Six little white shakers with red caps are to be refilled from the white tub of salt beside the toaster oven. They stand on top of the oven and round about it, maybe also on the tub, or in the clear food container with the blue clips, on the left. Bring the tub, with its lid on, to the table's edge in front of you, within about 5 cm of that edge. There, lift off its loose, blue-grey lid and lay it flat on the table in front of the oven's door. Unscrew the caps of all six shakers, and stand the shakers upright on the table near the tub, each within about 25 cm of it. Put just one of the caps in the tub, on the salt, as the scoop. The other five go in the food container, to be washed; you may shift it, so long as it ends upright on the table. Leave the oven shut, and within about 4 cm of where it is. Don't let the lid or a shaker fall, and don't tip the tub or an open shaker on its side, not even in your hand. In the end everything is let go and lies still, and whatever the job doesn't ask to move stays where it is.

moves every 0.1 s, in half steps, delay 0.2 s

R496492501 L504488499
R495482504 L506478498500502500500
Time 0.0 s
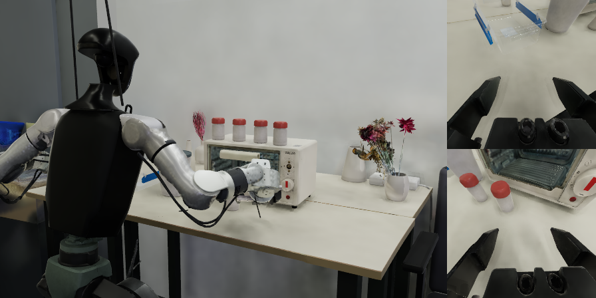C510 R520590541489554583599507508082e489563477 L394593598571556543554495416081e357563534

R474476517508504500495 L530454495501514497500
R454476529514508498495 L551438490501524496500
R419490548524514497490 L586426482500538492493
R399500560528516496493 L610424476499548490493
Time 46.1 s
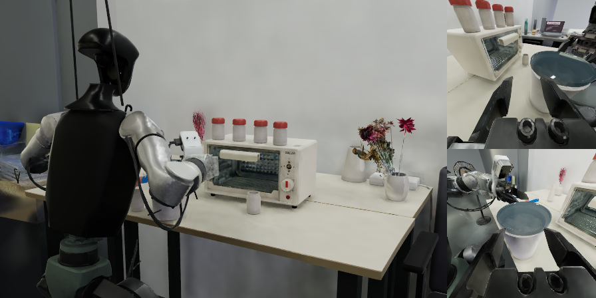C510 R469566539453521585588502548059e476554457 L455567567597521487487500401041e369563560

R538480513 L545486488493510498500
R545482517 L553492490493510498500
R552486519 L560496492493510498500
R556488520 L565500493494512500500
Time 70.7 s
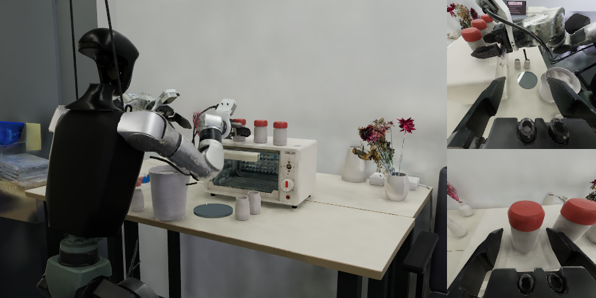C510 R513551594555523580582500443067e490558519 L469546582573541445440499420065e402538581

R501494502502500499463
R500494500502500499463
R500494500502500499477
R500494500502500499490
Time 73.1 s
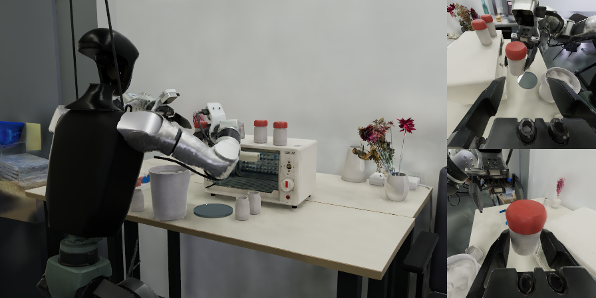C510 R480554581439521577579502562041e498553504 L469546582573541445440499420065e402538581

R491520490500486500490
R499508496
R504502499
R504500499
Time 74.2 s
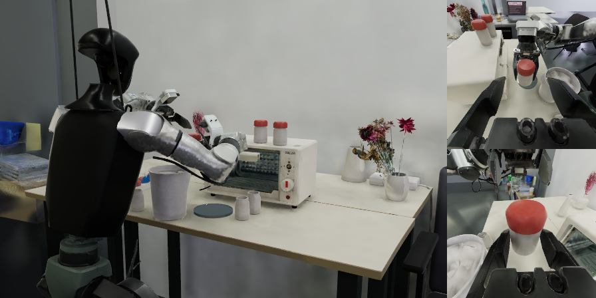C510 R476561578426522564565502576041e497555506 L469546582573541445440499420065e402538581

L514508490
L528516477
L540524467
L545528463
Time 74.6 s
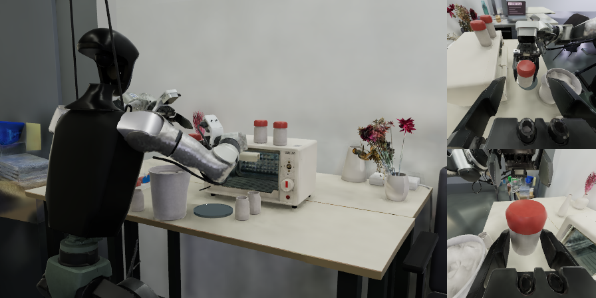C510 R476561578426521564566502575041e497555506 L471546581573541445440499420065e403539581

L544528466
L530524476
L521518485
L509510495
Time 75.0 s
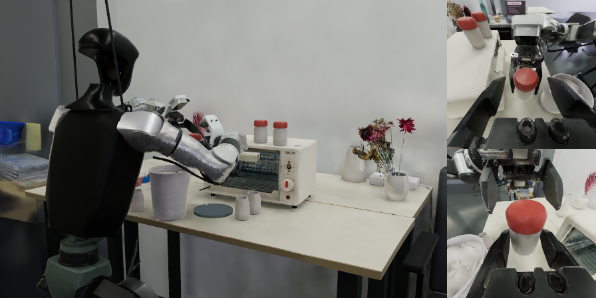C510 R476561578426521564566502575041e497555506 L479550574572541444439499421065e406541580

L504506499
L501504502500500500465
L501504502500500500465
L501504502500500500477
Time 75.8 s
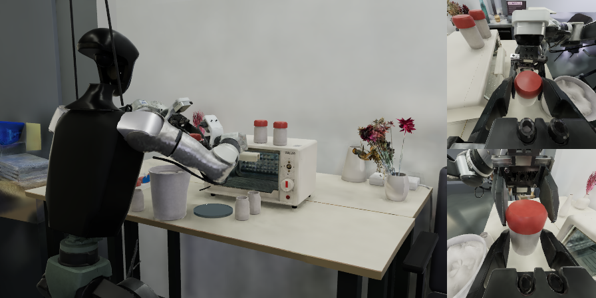C510 R475561578425521563565502576041e497555506 L480551574573541445440499420042e408542580

hold
R501498504500510500490 L500502500500492500490
R503498503500518500490 L500502500500482500490
R503496503502530499490 L500498500498470501490
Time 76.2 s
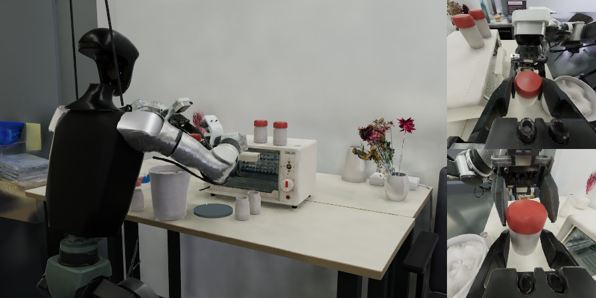C510 R476561578426521564566502575041e497556505 L480552574574541446441499419042e407543580

R506494505502538499490 L501496502498462501490
R505492503502544499490 L501494502498456501490
R505490503502548499490 L500492500499454498490
R507490502502550499490 L500492500499452498490
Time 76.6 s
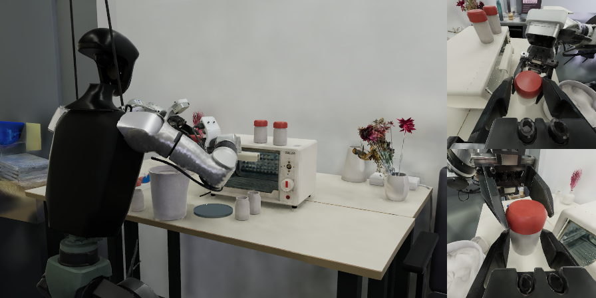C510 R476562579441522578580503559041e496558500 L481552574583542463460499408042e403545580

R505492503502550499490 L498492501500450500490
R504494501502548499490 L498492501498454501490
R504494501502544499490 L496494499498458501490
R504496499501536497490 L496494499498466501490
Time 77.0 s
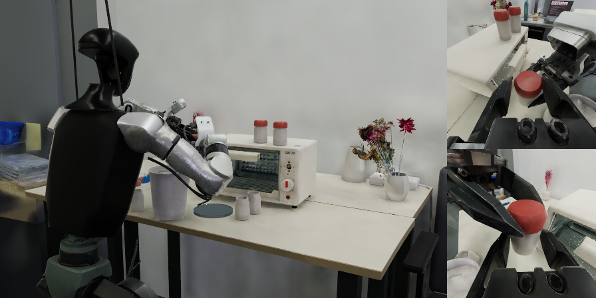C510 R477561579468522592595502532041e495561495 L481552575590542490489500401042e402550579

R502498499501530497490 L496496499500470500490e527526487
R502502499499518498490 L497490497498484501490e521508493
R501504497500508500490 L497482497498494501490
L497474497
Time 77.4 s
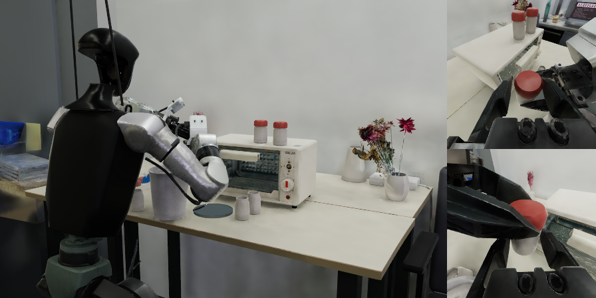C510 R478560579486522597599501514041e493564495 L481551576591541508509499400042e406552577

L499472496
L500482500
R496504499 L499492504
R496504499 L501498504
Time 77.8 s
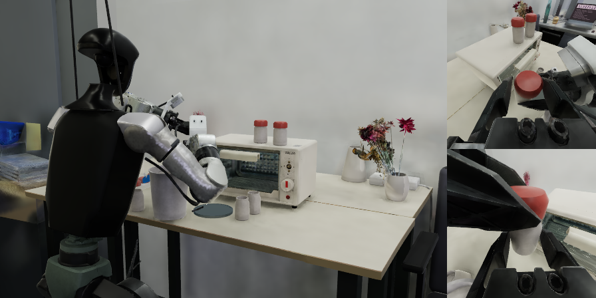C510 R479561579488522597599501512041e492564495 L481547574591541506507499400042e408551578

L501498504
L501498504
L501498504
L501498504
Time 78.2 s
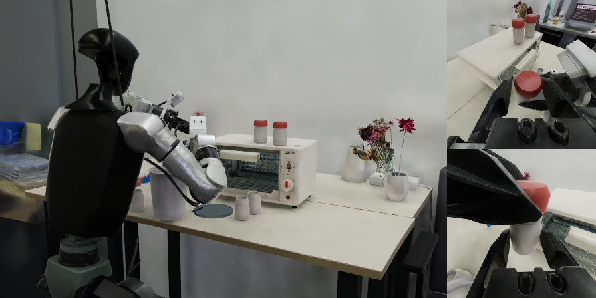C510 R478561579487522597599501513041e492565495 L481547574591542506507499400042e408550578

hold
hold
hold
R508502491 L492498507500498500490
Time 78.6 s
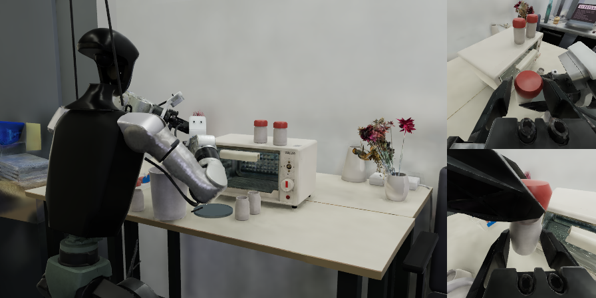C510 R478561579487522597599501513041e492565494 L481546575591542506508499400042e407550578

R516504483 L482496516
R538508453500504500490 L456502541499494504490
R551508430502506499490 L437510559499490509490
R564510401503506497490 L415526583498484513490e410482507
R567504385510506497490 L408534595496482516490e401480499
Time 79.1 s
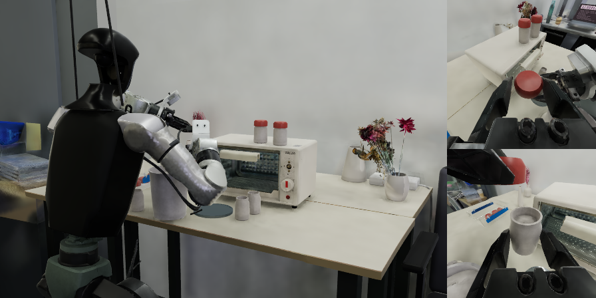C510 R482565573488524596599503512041e491564487 L476546580590543509511499401042e403549579

R573504377511508495490 L402546602496480516490
R573500379512508492490 L406554596494482514490
R580514387510510491490 L405566599496482514490
R583532390506512492490 L407566598499482511490
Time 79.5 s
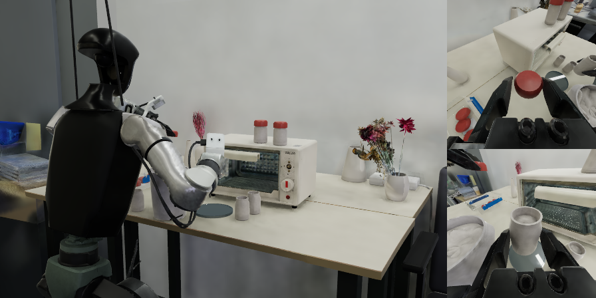C510 R493571552492525597600506507041e483559466 L460553596583552518522498403042e387546578

R588558412503514495490 L411580597500482513490
R589580430501514496490 L415586597500482513490
R579596457499512498490 L425594595500484513490
R562608470496510499490 L426600592500484513490
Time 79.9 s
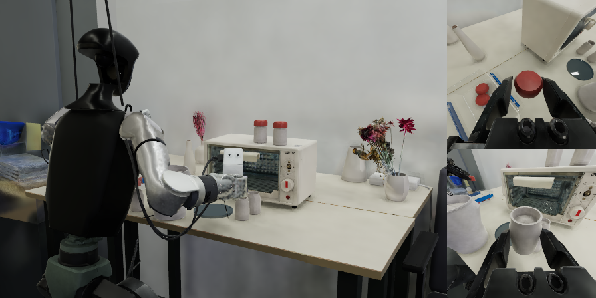C510 R507577535500520598600503500041e475560460 L444567612577559524533496406042e378547575

R538596482494506502490 L446604575502488512490
R521578485494504502490 L460606561501490510490
R507550487 L483588539502496508490
R503530489 L491574526502498506490
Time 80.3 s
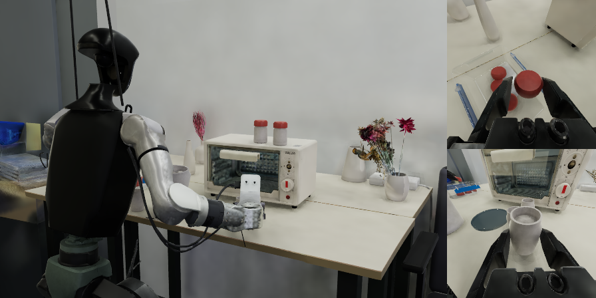C510 R517592531505519598600502495041e476568468 L435584626572563530541497409042e380551574

R500514494 L482572510498496513490
R501506496 L474574498493494517490
R499502498 L474554491491496513490
R501502497 L494506500
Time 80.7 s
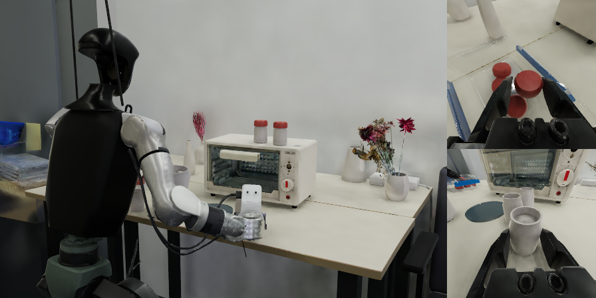C510 R517598530505521598600502494041e476570471 L434596630570565531542498409042e387554576

L494504500
L496502499
L496502499
L496502499
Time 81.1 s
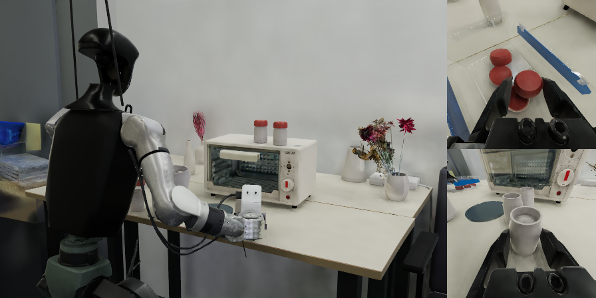C510 R517598530505521598600501494041e476570471 L434596631570564532543498410042e387556575

L496502499
L496502499
hold
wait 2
R499500498498500501532 L499502498500500500514
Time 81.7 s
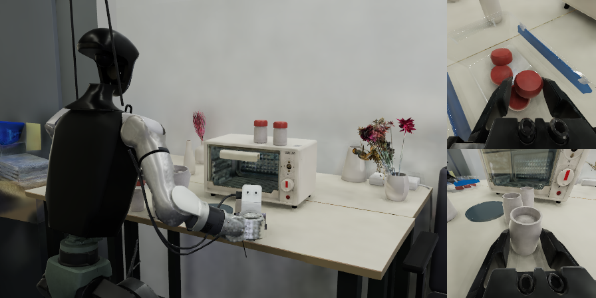C510 R517598530505521598600502494041e476570471 L434596631569565532542499409042e387556575

R499500498498500501532 L499502498500500500509
R498498501500500500522 L500502500500500500506
R499496503
hold
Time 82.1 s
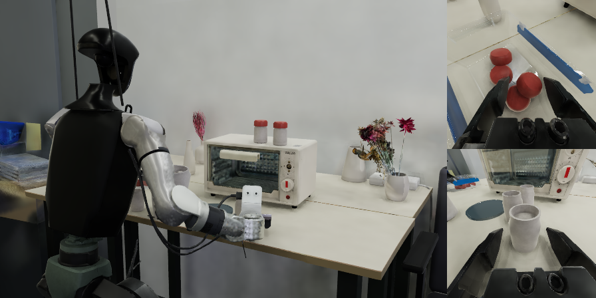C510 R517598530505522597600503494069e476569470 L434597630569565531542499409051e387556575

hold
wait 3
R501498496 L497484499
R501494491 L493474498
R499482477 L495446485499506498500
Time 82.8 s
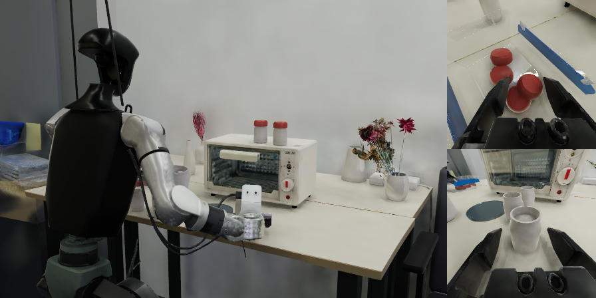C510 R517598530505521598600502495071e476569470 L433597630569565532542499409051e386555575

R500470466 L498430473496512495500
R505446467 L523422447496534489506
R508430472 L549424422495552483506
R520412502 L574426402495568478510
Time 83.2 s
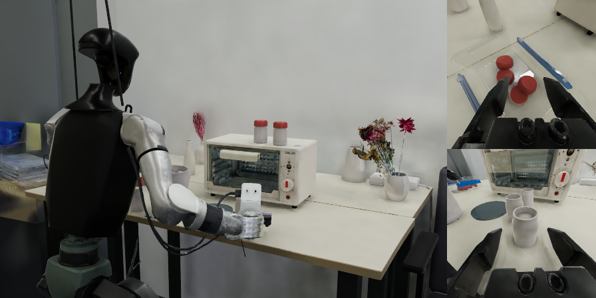C510 R516595526505522597600503494071e475567467 L432587628571564528537500407052e382552575

R530402530504502499500 L588422391497576478507
R545402564502504499500 L593418388497576478506
R551406583502506499500 L590416386498574480500
R557408597500508500495 L584408392497566482500
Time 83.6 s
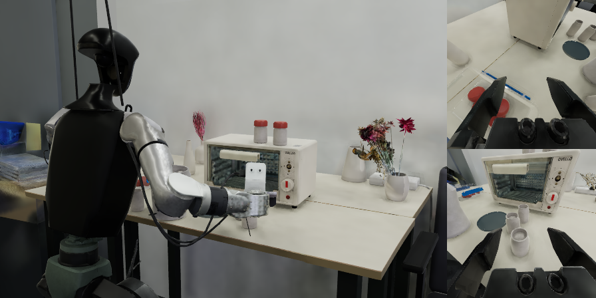C510 R520581527505522597600502495071e479560463 L445574612583555496498495400062e383548576

R557412597499508503495 L580404394497562484500
R557416595497508505500 L571408405496554487500
R560422592497510505500 L567414412495548489500
R556434581495510506500 L548438439493532492500
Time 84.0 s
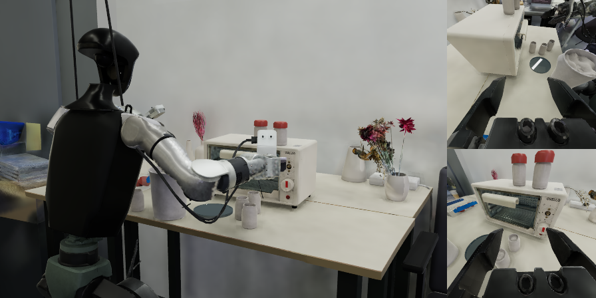C510 R530561547507520598600500493067e492554474 L463555591579545458454499411064e394544580

R552446572494508506500 L531458459494520495500
R542470548493508504500 L511480482495510497500
R534486529492508500500 L505488490496504499500
R521498508494506500500 L501494497
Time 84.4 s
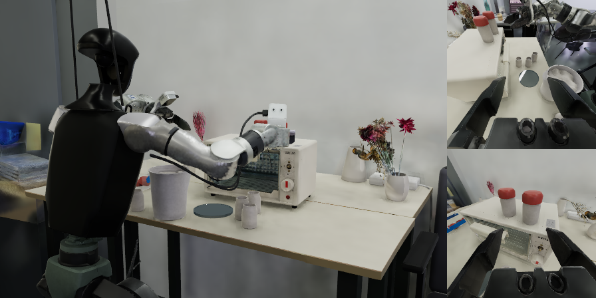C510 R537548562509519598600503491067e500548487 L469546583573542446440500420064e402540581

R511496503 L501494497
R506494500 L501494497
R504490501 L501494497
R504490501 L501494497
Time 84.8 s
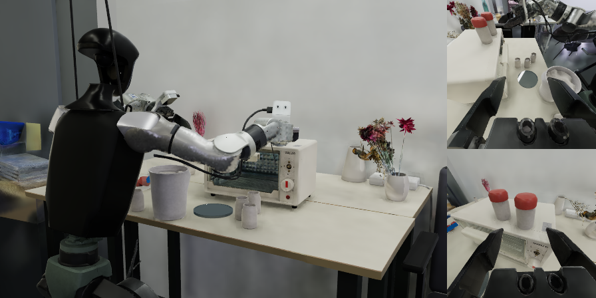C510 R539549563510522597599503489067e501546491 L469547583572542445440499420064e402540581

R504490501 L501496497
R504490499
R502494499
hold
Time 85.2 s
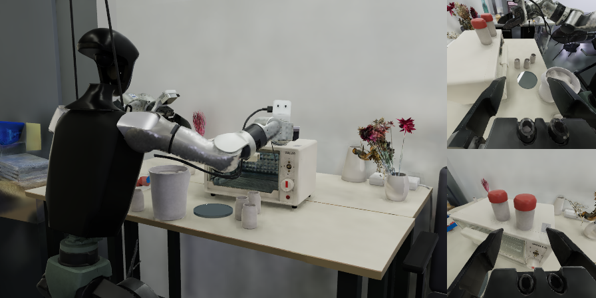C510 R540549564511522597599502488067e501546491 L469546582572541445440498420064e402540581

hold
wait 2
R500502508
R503502518
R506508540
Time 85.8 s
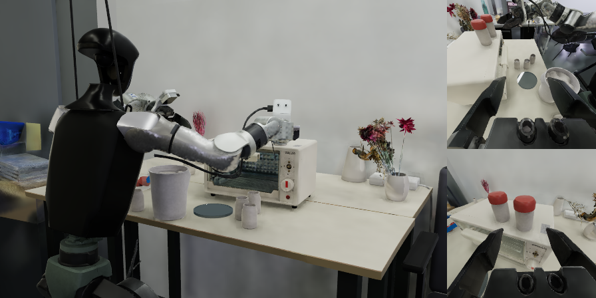C510 R540548564511522597599502488067e501545492 L469546582572541444440498420064e402540581

R508520554
R508526560
R509528556
R506524540
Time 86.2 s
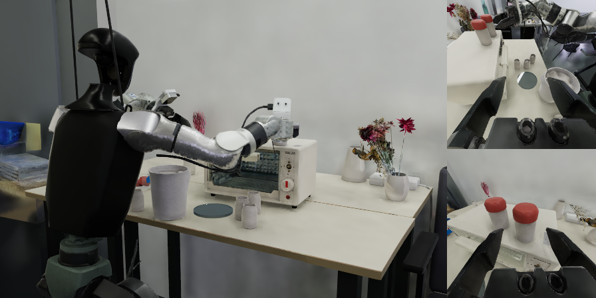C510 R541548571511520597599503488067e501545499 L469546582572541444440498420064e402540581

R504520526
R500514513
R497508509
R494504506497496499463
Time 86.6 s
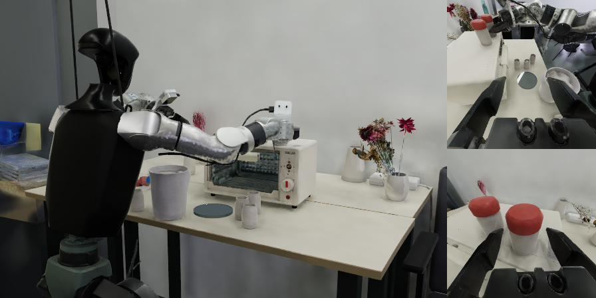C510 R542550577512521597599503487067e501544506 L469546582572541444440498420064e402540581

R494504506497496499463
R492502507499496498477
R494502506499498498490
R494502506500498500490
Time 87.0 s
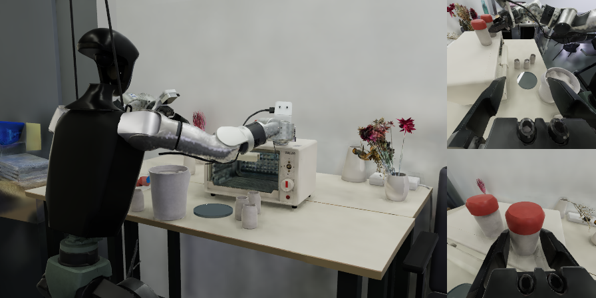C510 R542551577512522597599502487041e501543507 L469546582572541444440498420064e402540581

R495502504498498501490
R497502503
R498502501
R497496497
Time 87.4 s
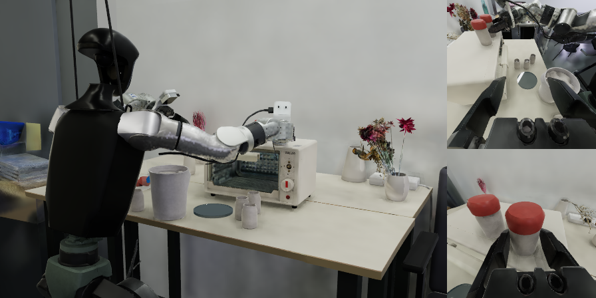C510 R542551578511522597599501488041e501543507 L469546582572541444440498420064e402540581

R491488492500498500490
R467476483500490500490
R446466473503482501490
R406460466504468501490
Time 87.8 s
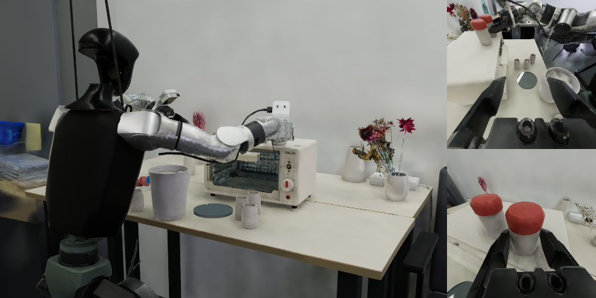C510 R540551577510524597599501490041e501544505 L469546582572541444440498420064e402540581

R376458463508458500490
R354464468508450500490
R347468474511446501490
R348484488509442501490
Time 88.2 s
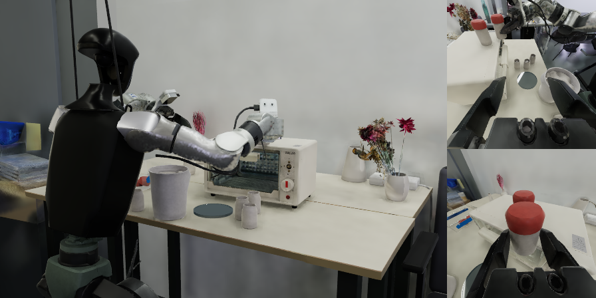C510 R525549570492526596600502507041e501546495 L469546582572541444440498420064e402540581

R352500496509438501490
R362522515506438500490
R370546528503436501490
R393558541501444497490
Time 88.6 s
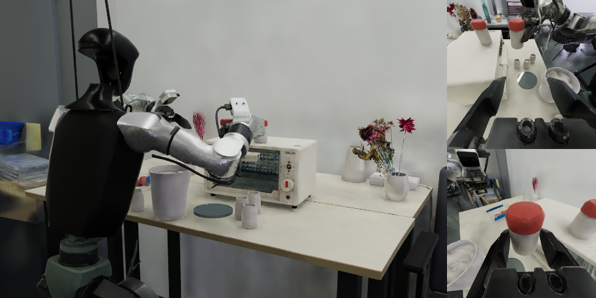C510 R498548569458522588591503542041e500549491 L469546582572541444440498420064e402540581

R416564545501450497490
R447554537499466498490
R468540527499478496490
R491520511499490496490
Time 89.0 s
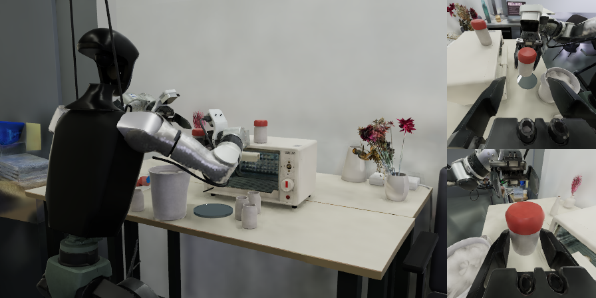C510 R478557576430520569571503571041e498554501 L469546582572541444440498420064e402540581

R497506505
R503496503
R503492503
R503492503
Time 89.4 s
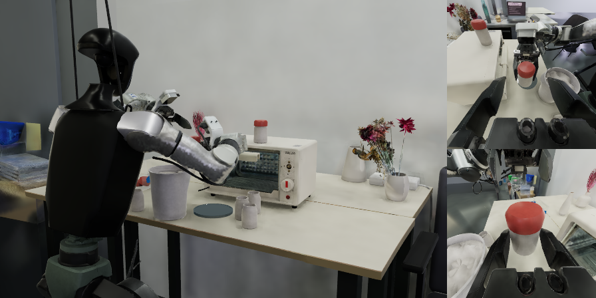C510 R475562578426523563565503576041e497556506 L469546582572541444440498420064e402540581

R503492503
R503492501
R503492501
R503494501
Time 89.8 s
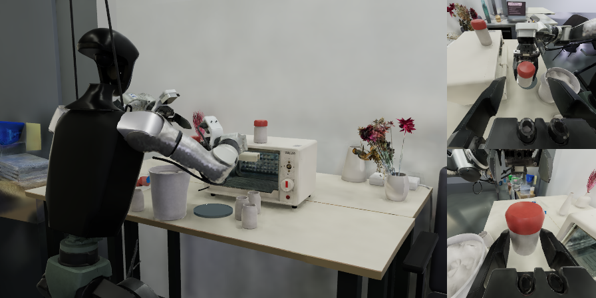C510 R476562578426522563565503576041e497556506 L469546582572541444440498420064e402540581

hold
hold
hold
hold
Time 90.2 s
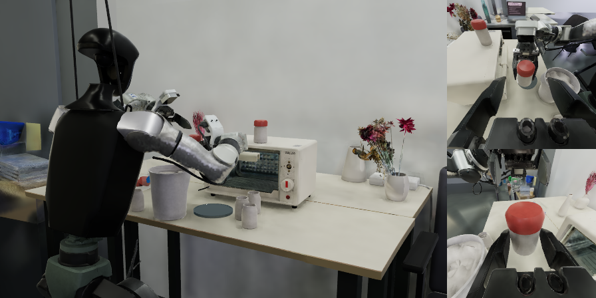C510 R476561578426522563565502576041e497556506 L469546582572541444440498420064e402540581

L507504496
L514508490
L528518477
L539526469
L544530466
L542528468
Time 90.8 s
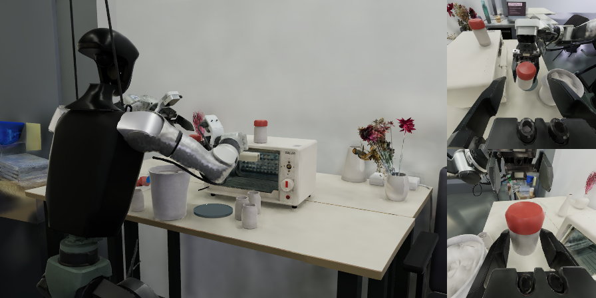C510 R476561578426522563565502576041e497556506 L473548580573541444440498420064e404541580

L531522478
L519516486
L509510495
L503506497
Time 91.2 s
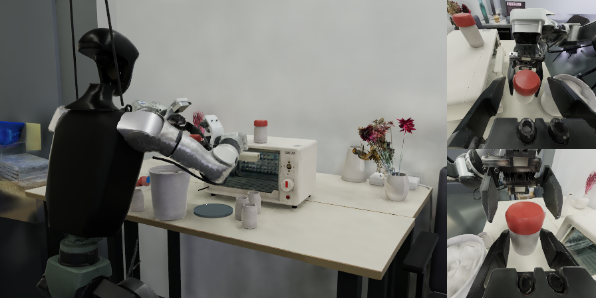C510 R476561578426522563565502576041e497556506 L479552574572540444439498420064e408544579

L502504499503500501466
L500502500503500501466
L501502502503500501478
L500502500502502499489
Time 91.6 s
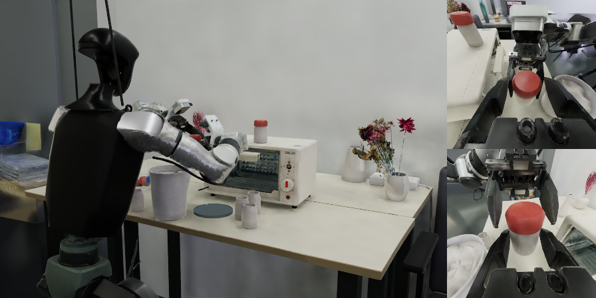C510 R476561578425522563565502576041e497556506 L480552574573540444440498420047e408544579

L500502500502502499489
L500502500502502499489
hold
hold
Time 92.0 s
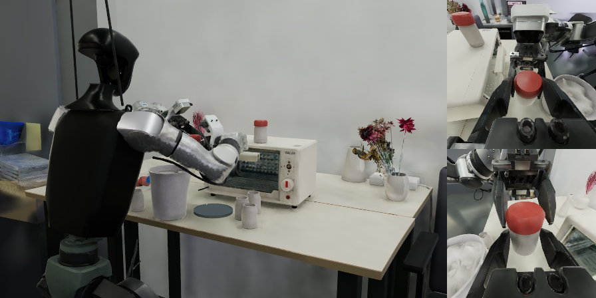C510 R476561578425522563565502576041e497556506 L480552574573540445440499420042e408544579

R500500500501510502490 L500500500501490502490
R500500500501518502490 L500500500501482502490
R503498501501532502490 L501500502498468501490
R505498503500540500490 L503498503497460499490
